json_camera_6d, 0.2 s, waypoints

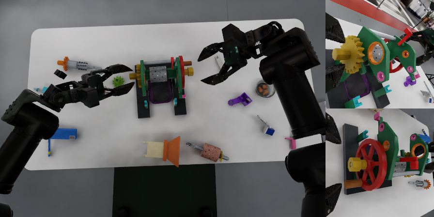R 131 -133 777, -69 26 67, -9 -96 27, 74. L -112 -112 767, 79 -30 54, 8 92 39, 42. Camera 867, -1 -17 -99
{"right": {"position": [0.131, -0.133, 0.777], "rotation": [-0.717, -0.124, -0.686, -0.094, -0.958, 0.271], "gripper": 0.074}, "left": {"position": [-0.112, -0.112, 0.767], "rotation": [0.606, 0.261, -0.751, 0.083, 0.919, 0.386], "gripper": 0.042}}

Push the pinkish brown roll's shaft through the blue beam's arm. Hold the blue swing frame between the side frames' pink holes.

{"right": {"position": [0.163, -0.123, 0.777], "rotation": [-0.704, -0.144, -0.696, -0.070, -0.960, 0.269], "gripper": 0.089}, "left": {"position": [-0.130, -0.104, 0.757], "rotation": [0.608, 0.259, -0.751, 0.081, 0.920, 0.383], "gripper": 0.042}}
